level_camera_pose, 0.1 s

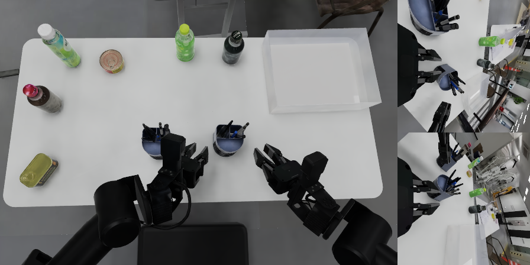R 201 723 107, -44 51 74, 90 25 37, 29. L 22 723 110, 43 65 62, 90 -30 -31, 29. Camera 847, 3 98 22, 100 -3 0
R550681277456551574590525537029 L505681278543565562590470469029

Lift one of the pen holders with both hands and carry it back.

R550681277456551574590525536030 L506681278543565563590470469030
